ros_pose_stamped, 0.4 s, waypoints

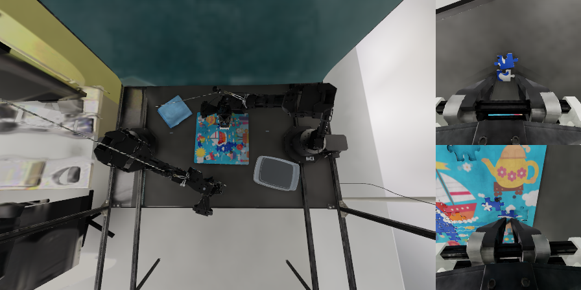R 144 -33 26, -1 0 -100, 100 -3 -1, 4. L -211 44 12, 0 0 -100, 25 97 0, 36. Camera -156 -10 807, 20 2 -98, 0 -100 -2
right_pose: {position: {x: 0.1438, y: -0.0325, z: 0.0263}, orientation: {x: -0.718, y: -0.696, z: 0.005, w: 0.002}}
right_gripper: {position: 0.0040}
left_pose: {position: {x: -0.2111, y: 0.0445, z: 0.0121}, orientation: {x: 0.127, y: 0.992, z: 0.000, w: 0.002}}
left_gripper: {position: 0.0362}

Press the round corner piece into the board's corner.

right_pose: {position: {x: 0.0870, y: -0.0910, z: 0.0692}, orientation: {x: -0.731, y: -0.682, z: 0.006, w: -0.002}}
right_gripper: {position: 0.0365}
left_pose: {position: {x: -0.2104, y: 0.0460, z: 0.0234}, orientation: {x: 0.126, y: 0.992, z: -0.002, w: 0.002}}
left_gripper: {position: 0.0249}
